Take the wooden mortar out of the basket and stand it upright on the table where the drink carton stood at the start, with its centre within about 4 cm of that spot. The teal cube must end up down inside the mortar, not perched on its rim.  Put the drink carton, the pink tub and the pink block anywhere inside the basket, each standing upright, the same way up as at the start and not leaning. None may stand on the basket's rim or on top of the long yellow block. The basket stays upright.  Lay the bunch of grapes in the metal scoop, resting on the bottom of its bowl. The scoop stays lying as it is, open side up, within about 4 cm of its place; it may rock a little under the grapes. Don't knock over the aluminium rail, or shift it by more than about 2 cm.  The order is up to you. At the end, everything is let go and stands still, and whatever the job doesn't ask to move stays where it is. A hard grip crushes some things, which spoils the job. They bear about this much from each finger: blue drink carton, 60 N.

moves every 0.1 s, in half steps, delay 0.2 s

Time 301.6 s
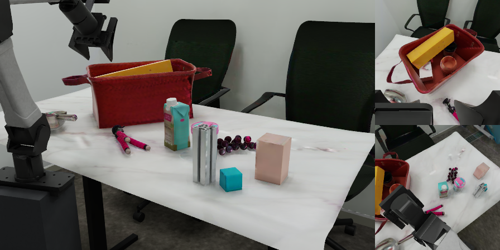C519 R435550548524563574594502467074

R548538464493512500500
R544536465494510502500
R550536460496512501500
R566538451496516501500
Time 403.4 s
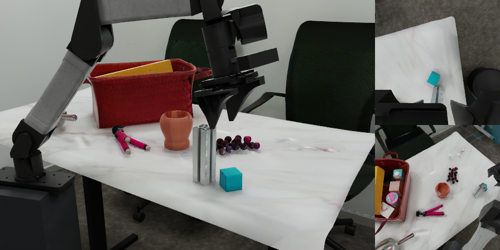C519 R518572455522596483429504430058

R526550501505518504500
R521552502505516504500
R518534501503512500500
R514524502503510500500
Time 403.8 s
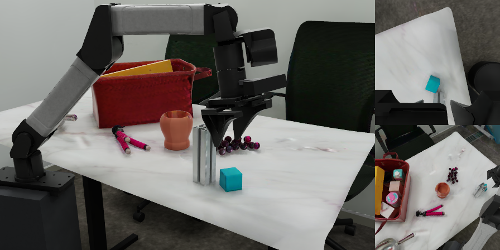C519 R521583454515597484422501437058

R508524504504508502500
R509528506504508502500
R509526506504506502500
R506522505504506502500
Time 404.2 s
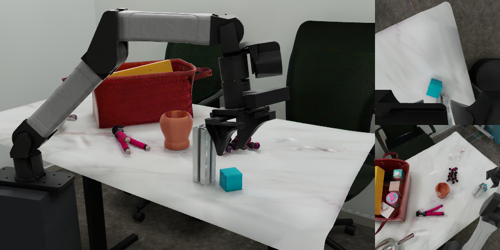C519 R523586454514598484420502440058

R506524505502506503500
R506522505503506500500
R508522504503506500500
R504516505
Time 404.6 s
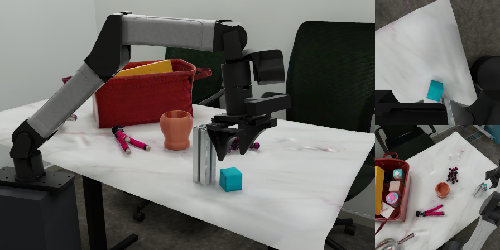C519 R523589454512598484418501443058

R498514504
R497514502
R497512502
R497512502
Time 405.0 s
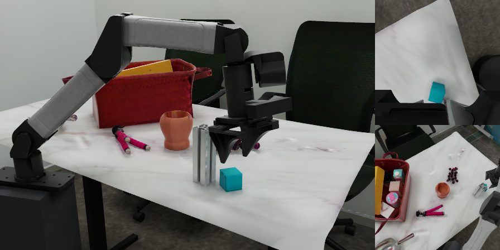C519 R524590454513598484417502445058

R497512502
R497512502
R497512502
R497512502
R497510502
R497506502
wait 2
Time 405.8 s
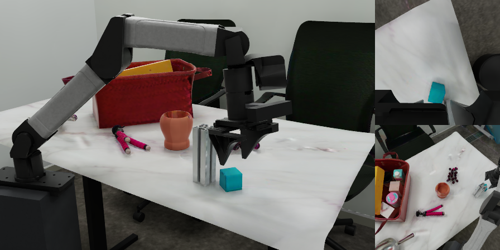C519 R524592455512598485417501445058

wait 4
R502496499
R500496500
R503496500
R500496500
R502496499
R502496499
R501496502
R501496502
R502496499
R498510501
R495526504
R492534503
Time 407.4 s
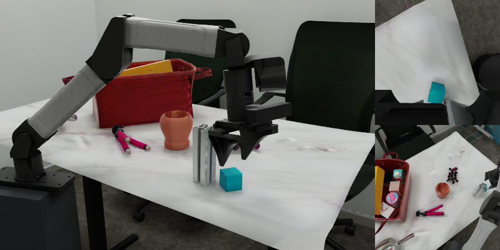C519 R524593455512598485416501445058

R493520500
R502504499
R502496499
R504490499
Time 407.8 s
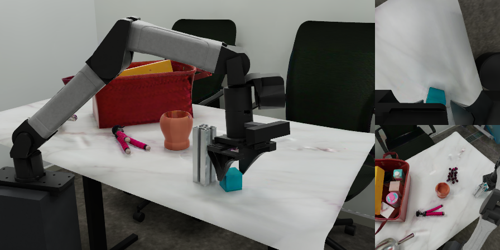C519 R523603455509598485416499445058

R507488500
R507488500
R507492500
R507496500
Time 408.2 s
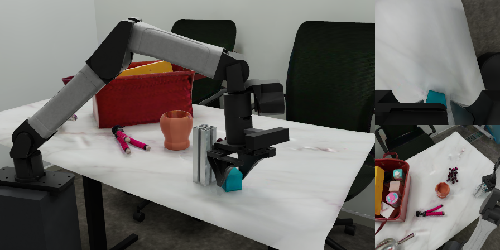C519 R523605455510598485416500445058

R504492499
R504490499
R502490499
R503488500
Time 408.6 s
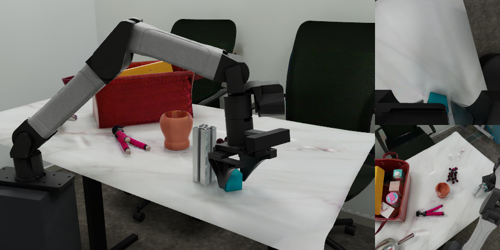C519 R524606455511598485416501445058

R503488500
R503490500
R503488500
R503488500
R502488499
R503488500
R503488500
R503488500
R502488499
R503488500
R503488500
R503488500
R503488500
R502488499
R503490500
R503490500
R502490499
R502490499
R502490499
R502490499
R503490500
R503490500
R503490500499498498460
R502490499499498498460
R503490500499498498460
R503490500499500498464
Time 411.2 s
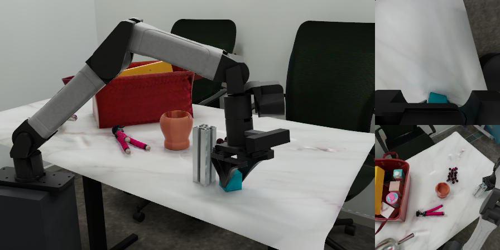C519 R524606455511598485416501445040

R503490500499500498464
R503490500499498498464
R516470498498498491490
R528450497498498484490
R532418493496494481490
R534388489494488479490
R536356491490478473490
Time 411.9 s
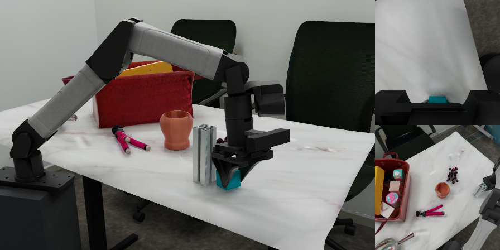C519 R525604455512598485416502445037

R537340492487468470490
R532334503483462468490
R534332515481458462490
R522344533481456462490
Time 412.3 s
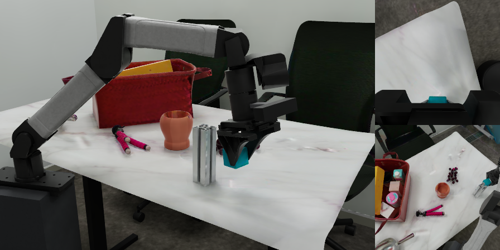C519 R529589454521597484421507439037

R510352547481454464490
R498360567482452466490
R491366582483450468490
R478390587488454477490
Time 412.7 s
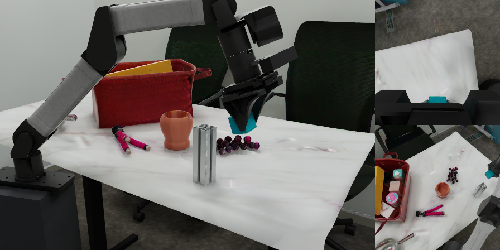C519 R532571459539591484437514424037

R466420585489458488490
R464446579491462494490
R459462576492464499490
R456462578493464500490
